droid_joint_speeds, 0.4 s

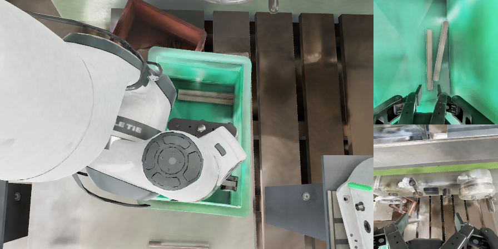R joints -2 -65 -10 -162 -5 126 -5, 346 -493 467, 49 2 -87, -4 -100 -4, 89. L joints -75 32 -7 -139 25 183 -96, 22 -87 36, -4 -22 -98, -15 -96 22, 34. Camera 1 -7 809, 18 -5 -98, 0 -100 5

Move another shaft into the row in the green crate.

[0.00, 0.00, 0.00, 0.00, 0.00, 0.00, 0.00, 0.00, -0.04, 0.05, 0.03, 0.03, 0.00, 0.03, -0.01, 0.62]
